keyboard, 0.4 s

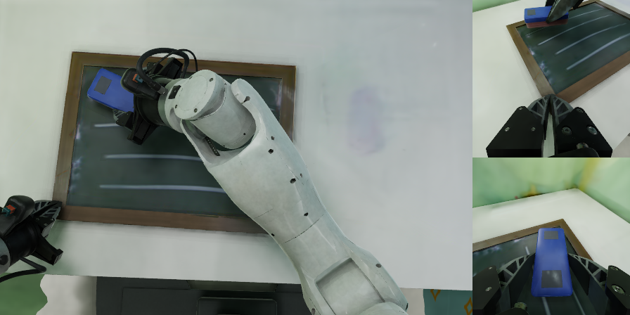R -179 910 281, -64 71 30, 42 0 91, 57. L -304 936 98, 33 81 48, 82 1 -57, 0. Camera 960, 0 98 19, 100 0 0

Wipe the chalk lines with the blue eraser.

R> d53 s16 q1 x40
